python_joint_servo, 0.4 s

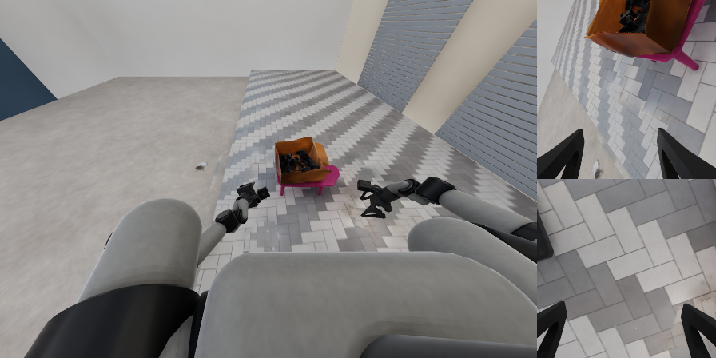R joints 23 84 18 -120 16 22 -61, 426 -353 419, 13 35 -93, 93 -36 0, 89. L joints 11 40 -24 -114 -34 11 -3, 535 119 408, 87 -34 -35, -47 -41 -78, 55. Torso joints 240. Base. Camera 64 59 964, 69 -1 -72, 0 -100 0
right.servo_j([0.407, 1.459, 0.321, -2.103, 0.279, 0.382, -1.073])
right.gripper.move(0.089)
left.servo_j([0.191, 0.700, -0.423, -1.991, -0.586, 0.188, -0.051])
left.gripper.move(0.055)
torso.move(0.240)
base.move(0.000, 0.000, 0.000)

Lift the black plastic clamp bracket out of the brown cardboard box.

left.gripper.move(0.057)
base.move(0.020, 0.003, 0.007)
